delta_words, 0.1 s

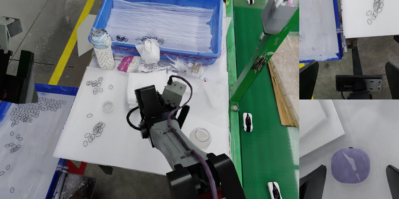R 62 688 326, 37 69 62, 87 -3 -49, 78. L -297 409 254, 12 88 45, 97 -1 -23, 87. Camera 728, 0 87 50, 100 0 0

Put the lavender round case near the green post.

R left 2 down 1 away 3 tipaway 1 close 1 L right 0
